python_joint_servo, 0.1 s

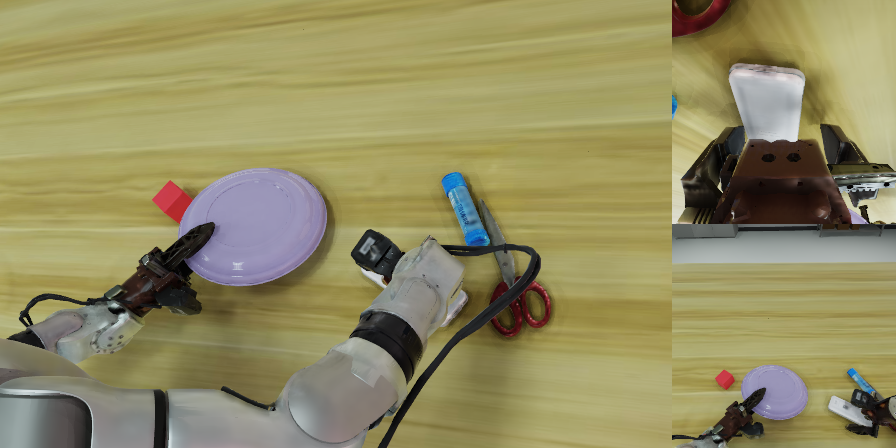R joints -18 -44 31 40 7 -1 54, 255 -208 16, 24 48 -85, -89 46 1, 68. L joints -9 23 -39 35 73 -14 39, 285 37 81, 76 -64 -5, 6 -1 100, 10. Camera 2 -504 733, 37 46 -81, 22 -89 -40
right.servo_j([-0.316, -0.767, 0.542, 0.704, 0.120, -0.022, 0.936])
right.gripper.move(0.068)
left.servo_j([-0.152, 0.395, -0.678, 0.612, 1.274, -0.248, 0.683])
left.gripper.move(0.010)

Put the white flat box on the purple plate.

right.servo_j([-0.335, -0.742, 0.544, 0.775, 0.111, -0.060, 0.933])
left.servo_j([-0.158, 0.371, -0.693, 0.663, 1.300, -0.226, 0.726])
left.gripper.move(0.000)
